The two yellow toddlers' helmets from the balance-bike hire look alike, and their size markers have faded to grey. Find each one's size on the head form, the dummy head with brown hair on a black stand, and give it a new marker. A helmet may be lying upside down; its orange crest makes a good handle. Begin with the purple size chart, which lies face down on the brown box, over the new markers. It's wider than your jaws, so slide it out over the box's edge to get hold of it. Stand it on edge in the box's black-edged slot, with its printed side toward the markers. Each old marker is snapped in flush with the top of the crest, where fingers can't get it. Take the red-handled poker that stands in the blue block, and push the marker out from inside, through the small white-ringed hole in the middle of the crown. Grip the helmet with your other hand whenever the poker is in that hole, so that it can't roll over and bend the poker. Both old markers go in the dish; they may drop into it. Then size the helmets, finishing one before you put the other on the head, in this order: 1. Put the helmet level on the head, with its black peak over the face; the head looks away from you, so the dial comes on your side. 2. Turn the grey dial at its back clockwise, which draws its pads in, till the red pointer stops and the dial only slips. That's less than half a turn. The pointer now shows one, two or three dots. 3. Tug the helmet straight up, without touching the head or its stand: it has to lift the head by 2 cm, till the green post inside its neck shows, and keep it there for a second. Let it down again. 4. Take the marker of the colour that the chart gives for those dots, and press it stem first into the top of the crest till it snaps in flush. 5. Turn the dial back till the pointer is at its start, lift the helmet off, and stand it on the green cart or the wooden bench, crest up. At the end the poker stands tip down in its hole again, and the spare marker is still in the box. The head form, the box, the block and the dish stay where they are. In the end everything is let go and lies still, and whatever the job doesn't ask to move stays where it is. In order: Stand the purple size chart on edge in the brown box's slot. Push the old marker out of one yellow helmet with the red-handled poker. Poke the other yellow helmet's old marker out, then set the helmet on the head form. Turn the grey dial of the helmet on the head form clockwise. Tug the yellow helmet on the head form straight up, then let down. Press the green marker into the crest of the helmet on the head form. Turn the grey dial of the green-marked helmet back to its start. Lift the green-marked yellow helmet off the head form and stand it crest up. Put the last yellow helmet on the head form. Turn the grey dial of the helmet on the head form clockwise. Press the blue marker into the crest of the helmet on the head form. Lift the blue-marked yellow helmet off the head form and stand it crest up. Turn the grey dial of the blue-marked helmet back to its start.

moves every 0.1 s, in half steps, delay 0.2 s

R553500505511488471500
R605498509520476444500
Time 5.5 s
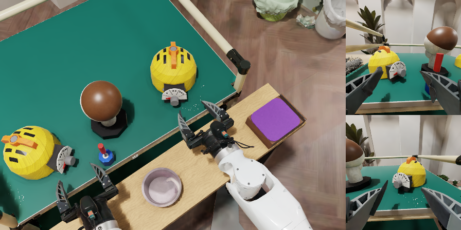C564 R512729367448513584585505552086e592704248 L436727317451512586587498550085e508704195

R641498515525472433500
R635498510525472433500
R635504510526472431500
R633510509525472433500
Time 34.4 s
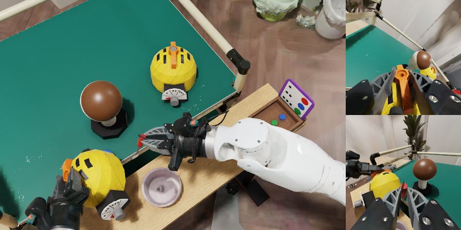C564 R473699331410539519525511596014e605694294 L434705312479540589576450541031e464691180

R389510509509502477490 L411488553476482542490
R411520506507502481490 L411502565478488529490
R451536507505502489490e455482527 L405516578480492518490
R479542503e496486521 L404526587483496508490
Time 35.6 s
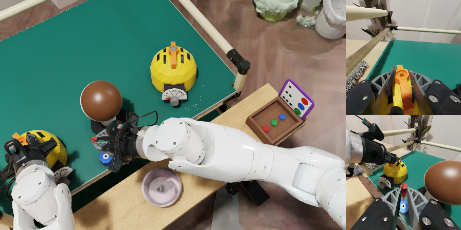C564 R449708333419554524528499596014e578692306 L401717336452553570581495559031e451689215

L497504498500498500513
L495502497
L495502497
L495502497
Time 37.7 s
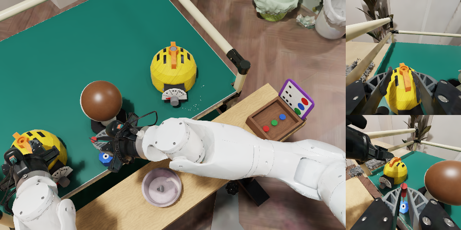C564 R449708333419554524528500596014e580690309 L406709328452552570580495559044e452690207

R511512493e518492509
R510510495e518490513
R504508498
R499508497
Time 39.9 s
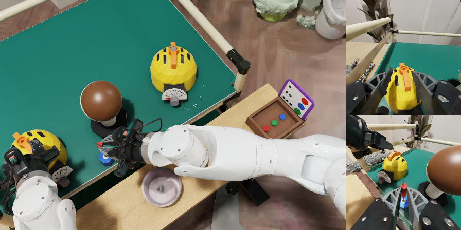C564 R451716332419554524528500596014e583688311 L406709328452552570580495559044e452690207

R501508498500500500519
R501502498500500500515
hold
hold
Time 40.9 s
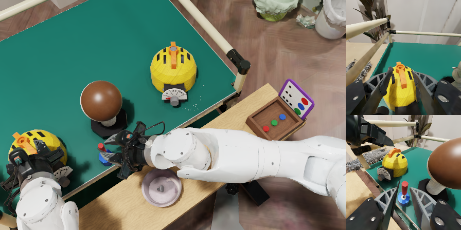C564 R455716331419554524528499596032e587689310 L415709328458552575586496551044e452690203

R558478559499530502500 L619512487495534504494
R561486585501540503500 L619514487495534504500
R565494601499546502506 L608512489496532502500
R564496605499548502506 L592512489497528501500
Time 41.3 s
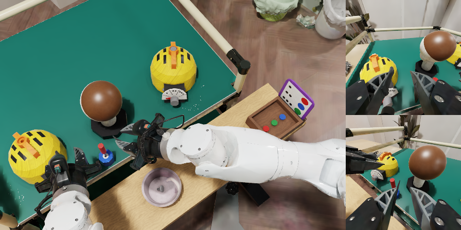C564 R465711340424553536543500590032e593689308 L437711326474553581595498531038e452689196

R561494606500548504506 L562506491497518501500
R564496605498548503500 L538504495499510502500
R565498608498550503500 L517502499
R562496609501550503500 L506502499e488490500
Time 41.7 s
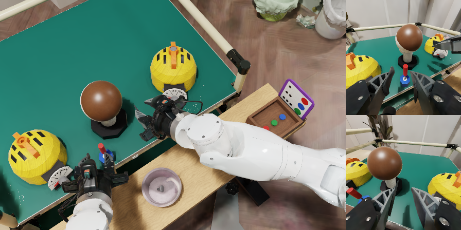C564 R480710364442553562574500568040e593693304 L454713324488554583599500514037e451687193

R563498607499550502500 Le487488502
R564494610498550503500 L496498500
R557492599500544504500
R551494588501540503500
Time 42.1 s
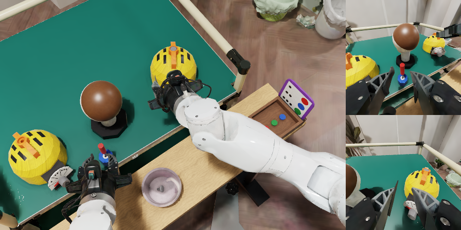C564 R492710383464552577591501542040e587694303 L455713324489554583599500513037e450686192

R535494562499528502500
R520494540499516502500
R507494519502508501500
R502496508
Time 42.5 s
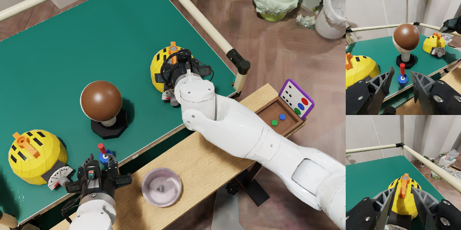C564 R501710398482552584598503519040e580693304 L454713324489554583599500514037e450686192

hold
hold
R497496501
R497498501
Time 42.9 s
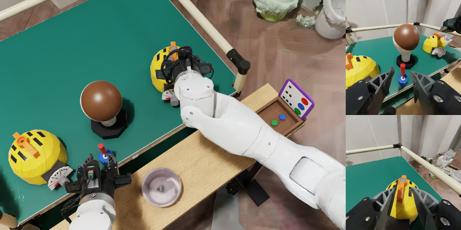C564 R502709400485551584599503516040e578693305 L454713324488554583599500514037e450686193

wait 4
R495516516 L497510520496500500500
R490530531 L495522539494500499500
R494536536 L496522545
R493530534 L496522537496502500500
R495526530 L498520529
R495522527 L496516526
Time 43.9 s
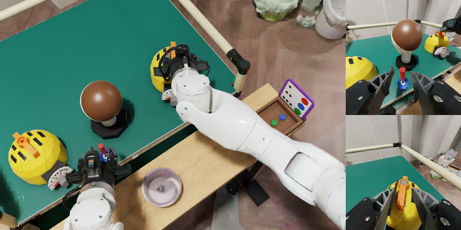C564 R500714405484551584599503517040e576691307 L453717330489557582599500514037e450688199

R499512516498500499460 L500512514500500500463
R501504506498500499460 L501504506500500500463
R500500500499500502471 L502502501500500500477
R500500500499500502471 L500502500500500500488
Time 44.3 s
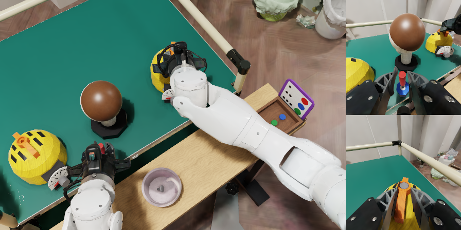C564 R500718410485552584599503517030e574690308 L453719334489557581599500513018e450689204

R500500500500500500471 L500502500500500500488
L500502500500500500488
R500484500 L501488498
R500468500 L501476498503500499490
R501454503 L501466498e486488496
R501448506 L499466497504500500490e484486495
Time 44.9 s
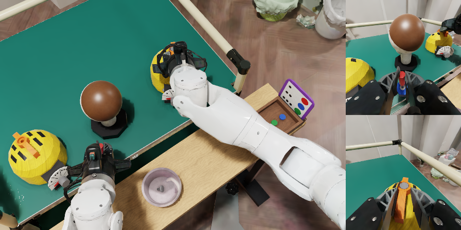C564 R499717409484553584599502517030e574690309 L453718334489557581599500513013e450688204

R501464506 L499464502
R501480506 L498470503
R502492504 L497470512
R502492504 L497472517
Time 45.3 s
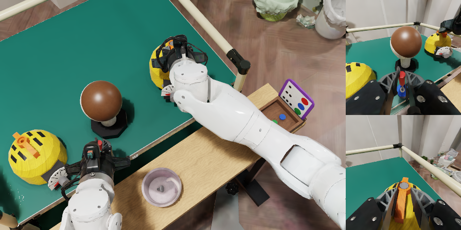C564 R499711409484552584599503517030e574689309 L453711334489556582599500513013e448687204

R502492504 L498482511
R502492504 L498492503e492492502
R502496504 Le491492499
hold
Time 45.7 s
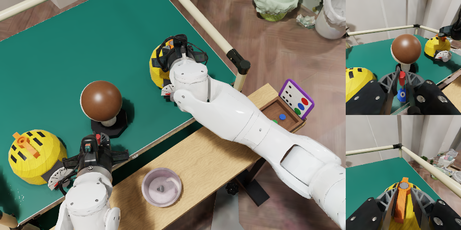C564 R499710409484552584599503517030e574689310 L453708336489555583599500513013e448687206

hold
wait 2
R507484450502482508490 L498468485504498490490
R513470400505462515490 L497436470506498483490
R518470372504454517490 L489426442513496471490
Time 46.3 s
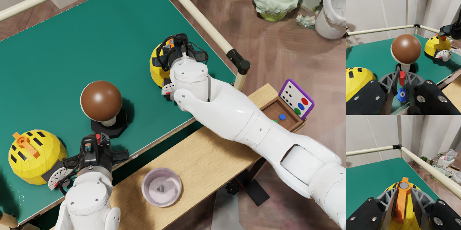C564 R500709408482551584598504519030e577689309 L453707336490555583599498513013e447685205

R517474370503456518490 L488436417516494458490
R513480376494458525490 L484448403516494456490e494448376
R510490381486460531490 L486448404516494456490e500436375
R508500392474466538490e588490437 L487456407516496463490
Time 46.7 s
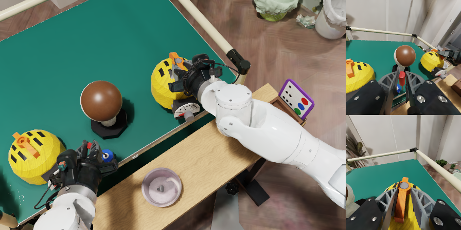C564 R502702385451545575587516547030e602692301 L452693323501548588595472514013e447681191

R505512397465468542490e572492434 L488462413516496467490
R502522405455470545490 L493476416516500477490
R501528411450472547490 L495482421519500484490
R498534416445478544490 L496496427522500490490
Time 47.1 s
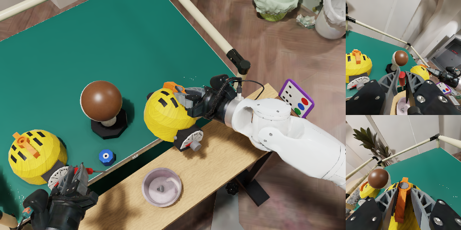C564 R501702363422538549562550561030e619690290 L451682306511534593584447510013e452672168

R497540418440484540490 L499500433523502498490
R489540418436488535490 L503512438524504508490
R486544421433492532490 L502518443528506515490
R479546424429496527490e473532445 L505526447526506519490
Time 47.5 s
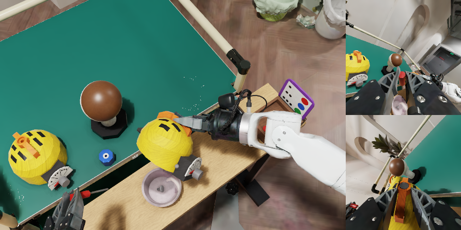C564 R500708344405523521530589536030e623691279 L451680291515514598583445495013e469672154

R476550424425498522490e469530443 L507530450527506521490
R474550428422502520490 L517528461523506519490
R474552428420502516490 L521530470518504516490
R475552423421502514490 L529524483514504511490
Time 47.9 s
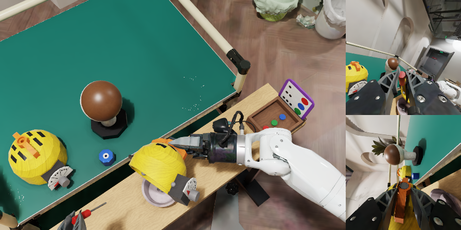C564 R496716331402515511515599493030e619696271 L453683282519499598590460482013e478671150

R474550425422502515490 L536524492510502506490
R475546430428502514490 L546522502
R478542437433500513490 L550522510
R486530454454500509490 L554516515
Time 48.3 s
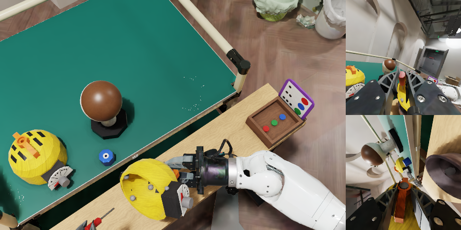C564 R490727316401509506503577437030e613699263 L460688279521491597592470477013e484673150

R489520468471500505490 L556516516e530514505
R494506482485500505490 L536508510e523512505
R496500491495500504490 L511500505
R499498494
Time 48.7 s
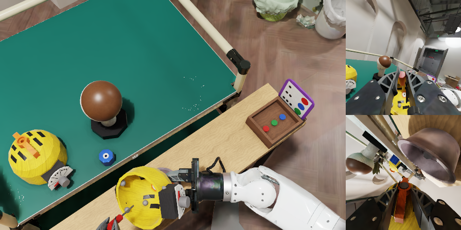C564 R488731310400506504501561421030e611700260 L469691282522491597592469477013e487675150

R499496494
R499494494
R499494494
R498496496
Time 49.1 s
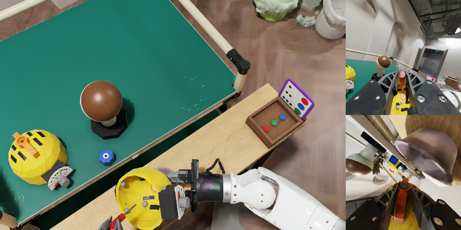C564 R488732310400506504500561421030e611700260 L470691282521490597592469477013e488675150

R499496497
hold
hold
hold
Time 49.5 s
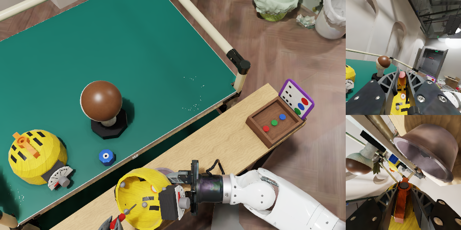C564 R488731309400505504500560420030e611700259 L470691282521490597592469477013e489676151

hold
L515526518
L528552538
L534558544
L530554542502500501490
L524544534
L518534528
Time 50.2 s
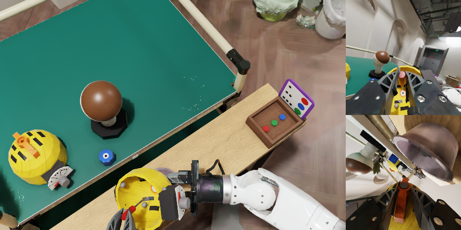C564 R488731309400505504500560420030e611700259 L475701289522491597592469477013e489682155

L509518515
L501504506
hold
hold
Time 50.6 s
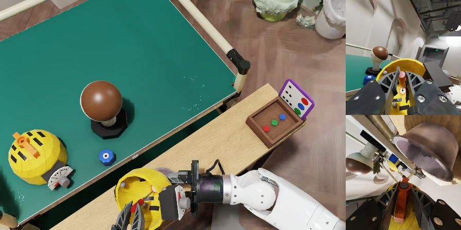C564 R488731309400505504500560420030e611700259 L478707293522491597592470477013e489687160

hold
L501504503
L503508507
L506512509
L506510509
L505508508
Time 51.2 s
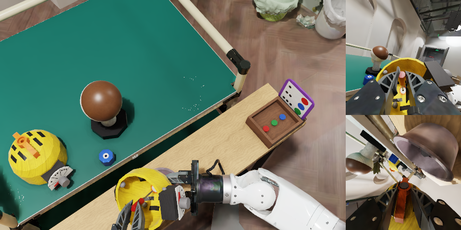C564 R488731309400505504500560420030e611700259 L479708294522491597592470477013e489687160

L503506507
L504508505
L504508505
L504508505
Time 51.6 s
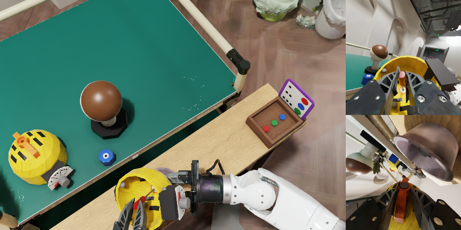C564 R488731309400505504500560420030e611700259 L479709296521491597592470477013e490689162

L505508508
L506512509
R498500496 L500500500
R497498493 L500500500
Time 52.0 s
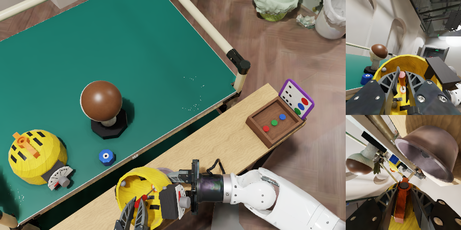C564 R488731310400505505499560420030e611700259 L480710297521490597592470477013e490690163

R497498493
R498498496 L502504501
L503504499
L503504499
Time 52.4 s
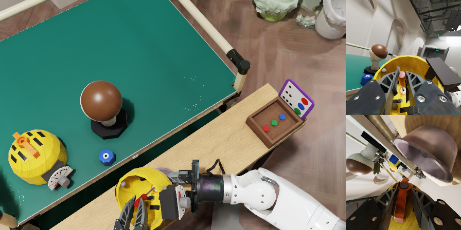C564 R488731310400505505499560420030e611700259 L480710297521490597593470477013e490690163

L500500496
L499498490
L498494487
L498494487
R501504506 L498496492
R501504506 L500500496
R502504504
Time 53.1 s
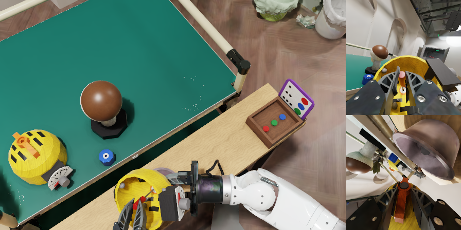C564 R487731309400504504500560420030e611700259 L479709295521490597593470477013e490688161

R502502504
R501502503
hold
hold
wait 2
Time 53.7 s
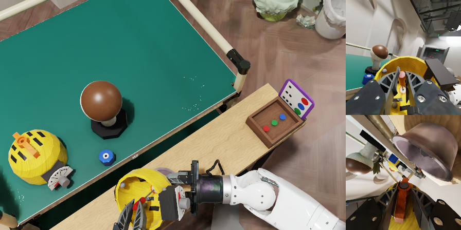C564 R488731309400505504500560420030e611700259 L479709295521490597592470477013e490688161

L500498500499500497490
hold
L502500501
L502504504
L504506505
L503506507
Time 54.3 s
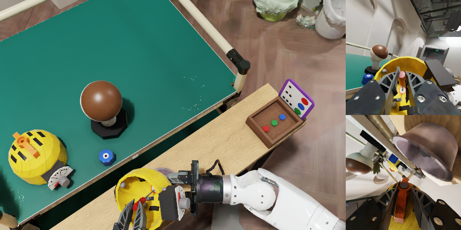C564 R488731309400505504500560420030e611700259 L479709295521491597592469477013e490688161

L503506507
L503508507
L505510508
L505510510
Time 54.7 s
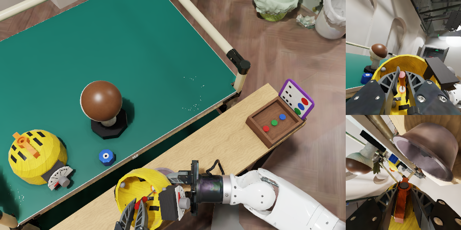C564 R488731310400505504500560420030e611700259 L480710296522491597592469477013e490689162

R499496497 L500500500
R497496493 L500500500
R497496493
R499498497
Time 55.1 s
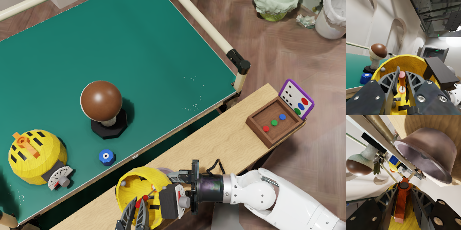C564 R488732310400505505499560420030e611700259 L481711297521490597592469477013e490690163

L502504501
R501502503
R502502504 L497496498
R502502504 L494492494
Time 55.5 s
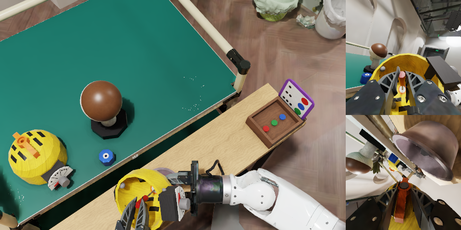C564 R488731309400505504500560420030e611700259 L481711297521490597592469477013e490689163

L494488491
L493490489
L495492492
L498496496
